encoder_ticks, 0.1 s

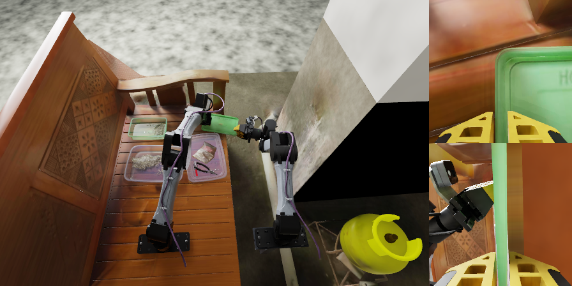R joints -4 162 95 64 -78 89, 541 -106 6, 28 96 -1, -3 0 -100, 6. L joints -16 152 131 -35 0 -1, 610 60 17, 53 -14 -84, -25 -97 0, 6. Camera -155 45 971, 54 -3 -84, -5 -100 0
2002,3892,3131,2779,1162,3061,6,1868,3782,3535,1647,2043,2033,6

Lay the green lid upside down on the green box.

2002,3800,3095,2732,1168,2976,0,1869,3706,3469,1731,2046,2033,1
